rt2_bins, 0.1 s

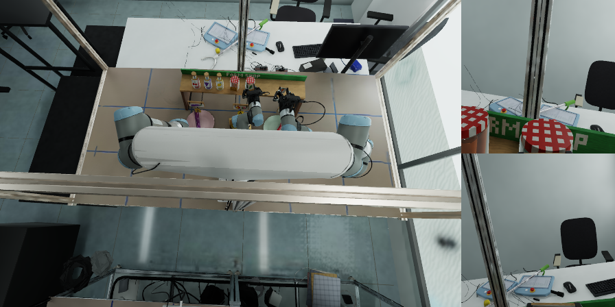R 495 -256 477, 98 2 -20, -1 -99 -15, 43. L 624 -73 317, 97 12 -22, 15 -98 10, 43. Camera -233 23 1540, 29 2 -96, 4 -100 -1

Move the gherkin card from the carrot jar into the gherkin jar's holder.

0 128 128 128 128 128 128 168 128 128 128 129 128 128 167
